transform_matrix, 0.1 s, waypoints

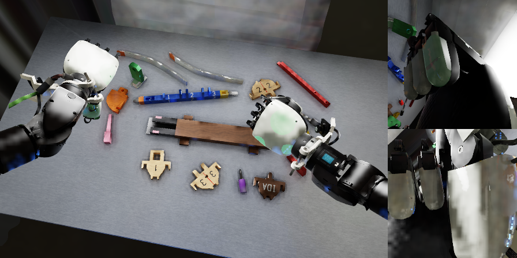R 479 -128 110, 34 13 -93, -43 -86 -28, 0, tips 39 84 64, 42 63 71, 24 77 -1, 40 74 -13, 55 71 -26. L 487 285 140, 18 -3 -98, 97 -13 18, 88, tips 14 -131 84, 17 -18 93, 15 -74 13, 32 -73 3, 49 -72 -7. Camera 152 16 750, 40 6 -92, 14 -99 0
right matrix: 0.838 -0.428 0.340 0.479 -0.493 -0.860 0.132 -0.128 0.236 -0.278 -0.931 0.110; gripper: 0.000; thumb: 0.039 0.084 0.064; index: 0.042 0.063 0.071; middle: 0.024 0.077 -0.001; ring: 0.040 0.074 -0.013; little: 0.055 0.071 -0.026
left matrix: 0.133 0.975 0.179 0.487 0.991 -0.129 -0.034 0.285 -0.010 0.182 -0.983 0.140; gripper: 0.088; thumb: 0.014 -0.131 0.084; index: 0.017 -0.018 0.093; middle: 0.015 -0.074 0.013; ring: 0.032 -0.073 0.003; little: 0.049 -0.072 -0.007

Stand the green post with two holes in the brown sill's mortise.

right matrix: 0.838 -0.427 0.339 0.479 -0.491 -0.861 0.130 -0.128 0.236 -0.275 -0.932 0.110
left matrix: 0.128 0.976 0.176 0.486 0.992 -0.126 -0.022 0.293 0.001 0.177 -0.984 0.140; gripper: 0.094; thumb: 0.014 -0.129 0.084; index: 0.017 -0.019 0.093
